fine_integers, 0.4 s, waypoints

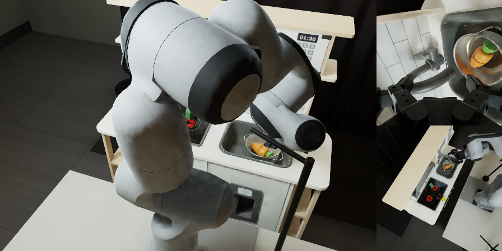R 440 -161 154, 76 26 -59, -64 15 -75, 84. Camera -378 -174 822, 71 26 -66, 35 -94 0
43979,-16057,15417,-15670,16141,-4805,8410

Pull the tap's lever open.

43425,-19761,15937,-15701,16179,-4791,8426
